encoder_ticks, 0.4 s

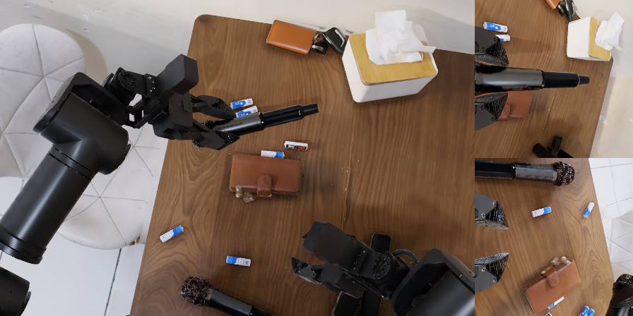R joints -2 -57 29 -141 -21 62 26, 313 -137 108, 26 46 -85, 91 -40 6, 34. L joints -38 20 -34 -79 0 35 -65, 530 6 135, 10 -76 -64, -97 -21 10, 38. Camera 177 -31 1041, 31 3 -95, 8 -100 0
2026,1397,2376,440,1804,2758,2340,34,1620,2279,1657,1154,2049,2447,1312,38

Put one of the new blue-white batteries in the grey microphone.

1758,1500,2702,537,1951,2793,2485,34,1626,2210,1721,1369,2169,2367,1222,0
